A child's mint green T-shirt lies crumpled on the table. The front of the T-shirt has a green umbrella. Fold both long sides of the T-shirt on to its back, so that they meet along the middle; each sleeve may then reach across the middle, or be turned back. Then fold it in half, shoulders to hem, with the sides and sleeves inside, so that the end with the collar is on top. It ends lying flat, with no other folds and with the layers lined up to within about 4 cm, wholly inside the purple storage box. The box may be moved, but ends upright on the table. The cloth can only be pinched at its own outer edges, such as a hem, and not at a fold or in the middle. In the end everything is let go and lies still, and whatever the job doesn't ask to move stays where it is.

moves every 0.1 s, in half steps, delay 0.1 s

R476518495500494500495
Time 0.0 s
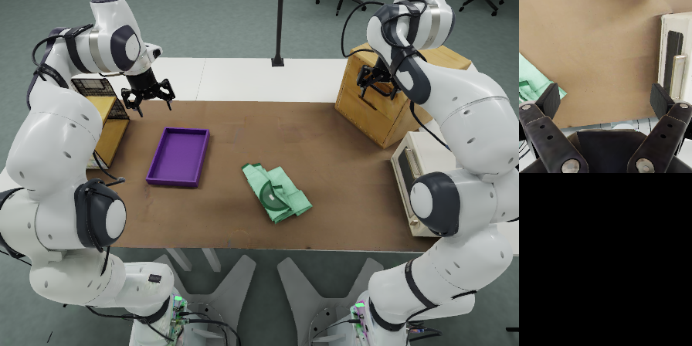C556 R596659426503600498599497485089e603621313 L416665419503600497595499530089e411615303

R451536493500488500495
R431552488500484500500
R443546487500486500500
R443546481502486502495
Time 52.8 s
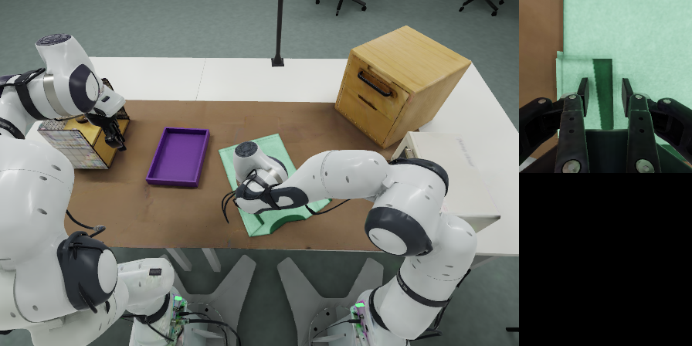C556 R491751376502600499587499549036e574627313 L391672392500600500535500406034e414616275

R496512506
R494510506
R494510506502498504464
R496510506502498502465
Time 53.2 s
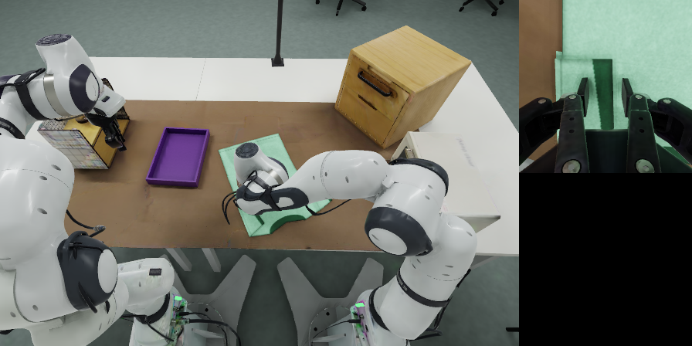C556 R491751376501600499587499549034e574627313 L391672392500600500535500406034e414616275

R498508504502498502467
R500508502500500500484
R500508502500500500489
R500506502500500500489
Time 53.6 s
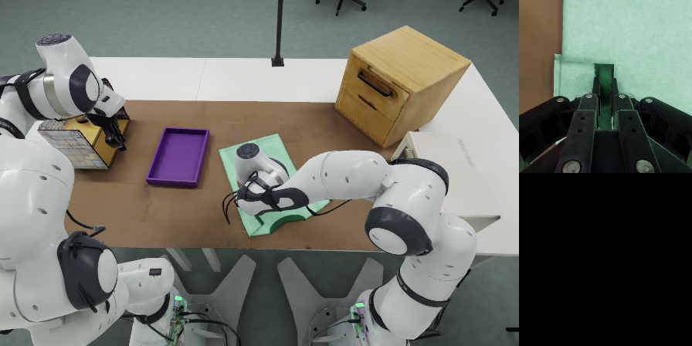C556 R491752376500600500587500549012e574627313 L391672392500600500535500406034e414616275

R500506502500500500489
R500506502
R500506502
R500506502
R500506502
R500506500
R500506500
R500506500
R500506500
R500506500
R500506500
R500506500
R500506500
R500506500
R500506500
R500506500
R500506500
R500506500
R496466498
R490428497
R488390495
R488356493
R506340496
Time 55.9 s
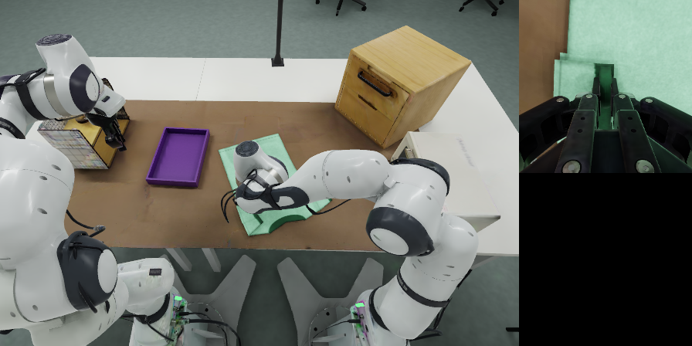C556 R489745377499600501587500550012e576626311 L391672392500600500535500406034e414616275

R522340497
R550356503
R570372506
R587400511
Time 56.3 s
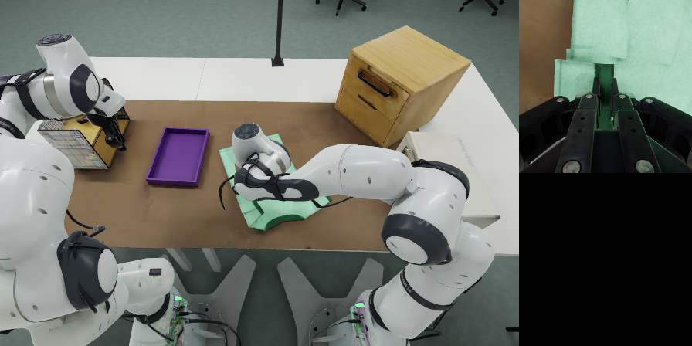C556 R492730379500600502587499550012e580623307 L391672392500600500535500406034e414616275

R595422510
R580444501
R582472497
R582490497
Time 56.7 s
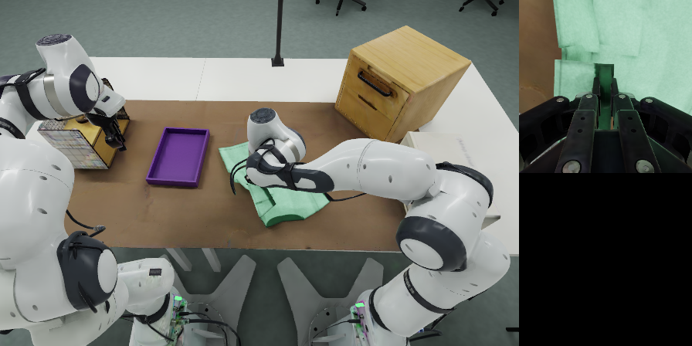C556 R504723385500600501587499550012e586620303 L391672392500600500535500406034e414616275

R574494495
R568508498
R562520500
R552520499
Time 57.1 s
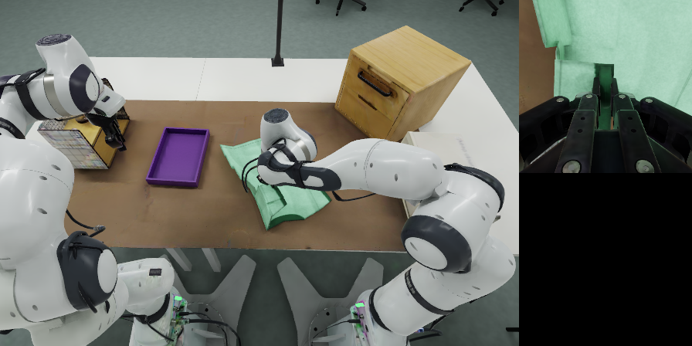C556 R515728387502600500587498550012e589619303 L391672392500600500535500406034e414616275

R548530499
R542538499
R534536500
R530546500
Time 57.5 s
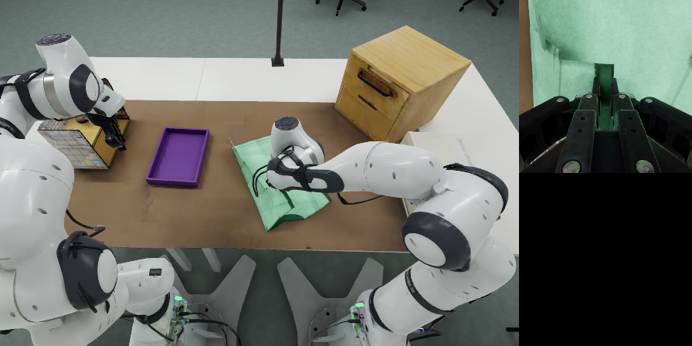C556 R522736388502600500587498550012e589619303 L391672392500600500535500406034e414616275

R526554504
R522552505
R512528505500500502522
R504502504500500502522
